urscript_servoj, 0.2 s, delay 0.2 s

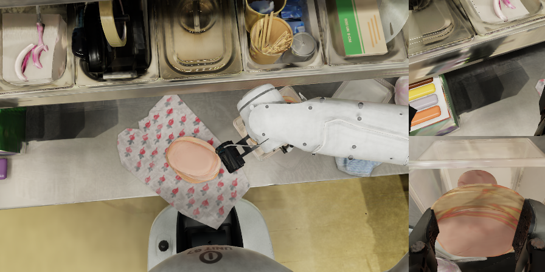R joints -140 60 143 -113 -5 -41 67, 357 -161 76, 6 -16 -99, 89 45 -2, 76. L joints 92 -54 -154 -121 1 -29 -80, 356 455 307, 90 -35 -28, -36 -93 0, 120. Camera 241 0 762, 17 -2 -99, -9 -100 0
servoj([-2.4407, 1.0428, 2.4943, -1.9724, -0.0839, -0.7169, 1.1677]) # right
rq_move(95) # right
servoj([1.6005, -0.9481, -2.6829, -2.1105, 0.0217, -0.4993, -1.4004]) # left
rq_move(0) # left

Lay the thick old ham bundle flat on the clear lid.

servoj([-2.3548, 0.7974, 2.4400, -2.0393, -0.2344, -0.9322, 1.1440]) # right
rq_move(127) # right
